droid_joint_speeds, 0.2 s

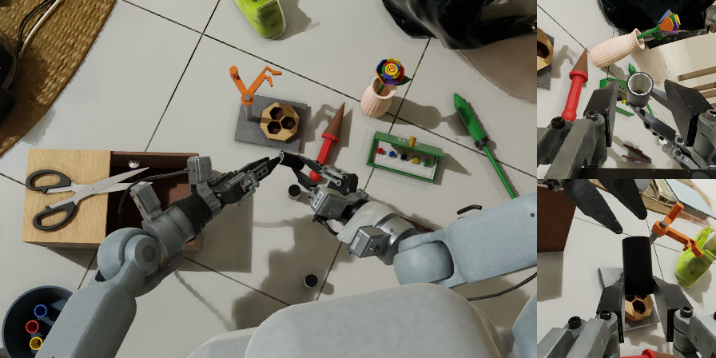R joints -19 45 -94 103 27 2 53, 343 -41 177, 74 52 -44, 68 -55 49, 24. L joints 73 -52 3 -92 -75 19 24, 352 11 200, 45 -84 -30, -25 -45 86, 38. Camera 115 53 1435, 16 -3 -99, -17 -99 0

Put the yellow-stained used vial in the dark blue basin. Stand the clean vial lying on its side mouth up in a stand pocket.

[0.00, 0.00, 0.00, 0.00, 0.00, 0.00, 0.00, 1.00, -0.05, -0.14, 0.09, 0.10, 0.09, -0.05, -0.03, 0.62]
